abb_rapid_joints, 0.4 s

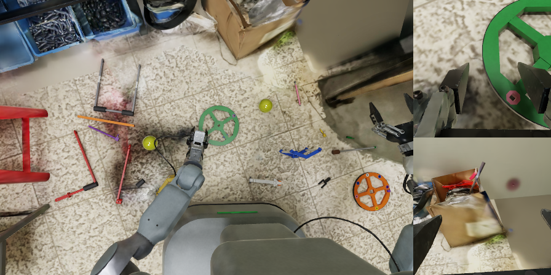R joints -99 62 72 134 41 -33 -23, 425 -341 537, 94 23 -25, 24 -97 3, 101. L joints 73 -59 10 -91 -38 14 -24, 381 136 52, 67 -16 -73, -21 -98 3, 51. Camera 293 200 1105, 5 -9 -100, -1 -100 9
T_ROB_R: MoveAbsJ [-99.3,61.6,71.8,134.1,40.6,-32.8,-22.8], vmax, fine, tool0;
T_ROB_R: g_MoveTo 101.4;
T_ROB_L: MoveAbsJ [73.4,-58.8,10.3,-90.8,-38.2,14.1,-23.9], vmax, fine, tool0;
T_ROB_L: g_MoveTo 51.4;

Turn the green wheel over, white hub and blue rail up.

T_ROB_L: MoveAbsJ [72.1,-59.8,10.6,-88.5,-37.9,13.6,-23.1], vmax, fine, tool0;
T_ROB_L: g_MoveTo 50.4;
